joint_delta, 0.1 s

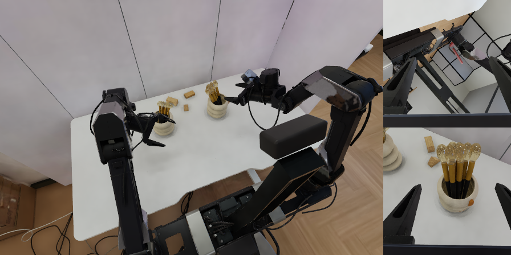R joints 12 112 -40 -44 16 -9, 433 -192 205, 79 45 -43, 50 -87 2, 96. L joints -9 145 -122 89 -56 -15, 344 139 189, -34 -78 -52, 45 -62 64, 97. Camera -44 193 802, 51 -21 -83, -37 -93 0

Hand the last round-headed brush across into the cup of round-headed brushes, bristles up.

R498500500503499500502 L500500500500500500501
